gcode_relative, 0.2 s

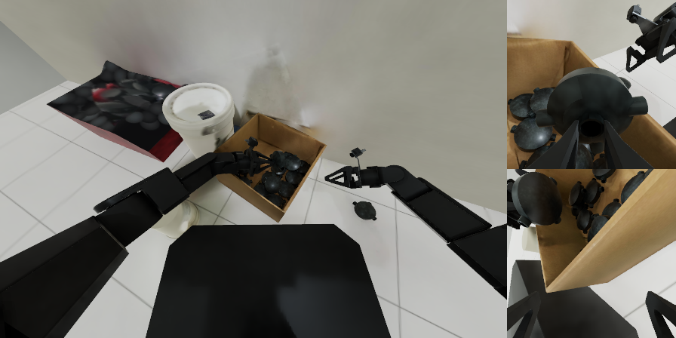R 458 -267 263, 21 79 -58, 26 -61 -74, 99. L 537 -36 271, 17 -95 -25, -93 -24 29, 23. Base. Camera 220 25 755, 51 1 -86, -1 -100 -1

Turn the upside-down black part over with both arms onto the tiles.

T1 G91 G1 X14.7 Y49.5 Z32.6 A8.8 B-5.9 C3.2 S100.0
T2 G91 G1 X-11.2 Y0.3 Z29.2 A-12.0 B-7.1 C-0.4 S0.0
